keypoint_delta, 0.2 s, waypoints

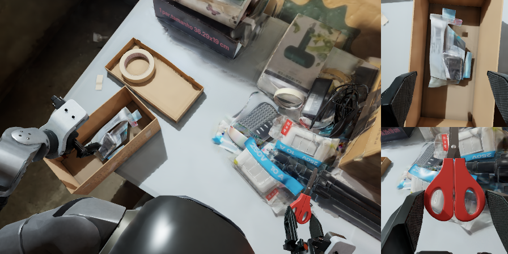R 238 599 -25, 10 45 89, 90 34 -28, 57. L -234 586 150, 30 89 35, 75 1 -67, 71. Camera 734, 0 96 28, 100 0 0

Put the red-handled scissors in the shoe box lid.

R487500555490498488415481521 L501499501504499498497499503
